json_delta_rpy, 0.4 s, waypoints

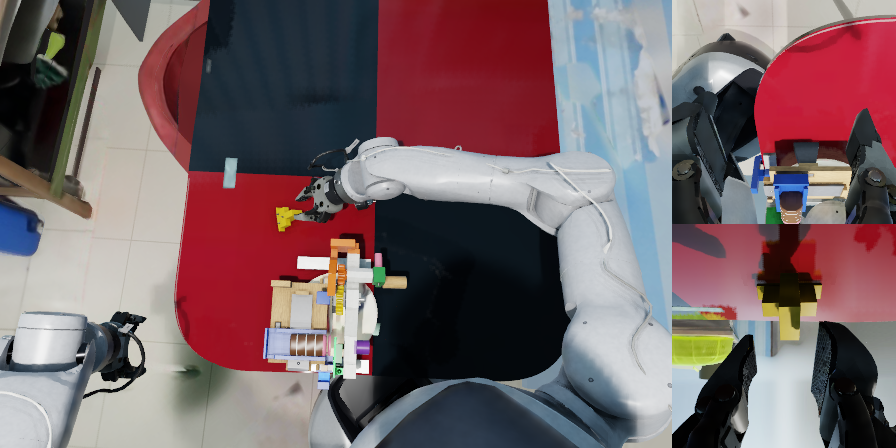R 497 -128 62, 34 58 -74, -86 51 0, 37. L 463 280 171, 0 0 -100, 74 -67 0, 79. Camera 253 -33 994, 17 -14 -97, -64 -77 0

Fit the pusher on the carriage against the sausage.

{"right": {"position": {"x": 8.7, "y": 19.6, "z": -25.7}, "rotation": {"roll": -0.1, "pitch": 0.3, "yaw": 0.1}, "grip": 0.30}, "left": {"position": {"x": 0.1, "y": 0.1, "z": 0.0}, "rotation": {"roll": 0.1, "pitch": 0.0, "yaw": -0.1}}}
